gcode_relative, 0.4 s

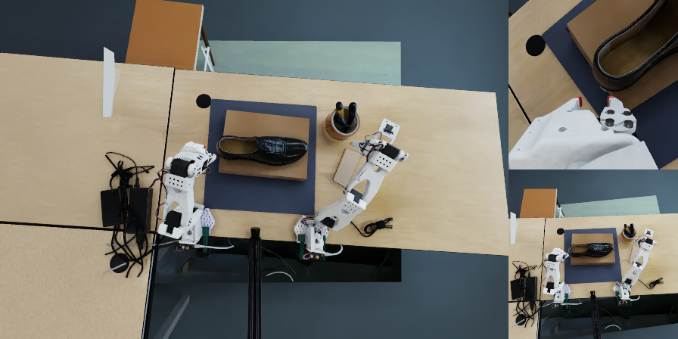R 248 -323 88, 21 -20 -96, -46 -88 8, 50. L 198 146 145, 43 -8 -90, -57 -80 -20, 29. Camera 89 19 681, 13 -1 -99, 7 -100 2

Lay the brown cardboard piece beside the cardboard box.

T1 G91 G1 X-43.4 Y-1.6 Z-42.3 A4.6 B9.7 C0.9 S66.2
T2 G91 G1 X-28.3 Y53.6 Z-17.3 A-7.9 B-1.5 C30.8 S30.2
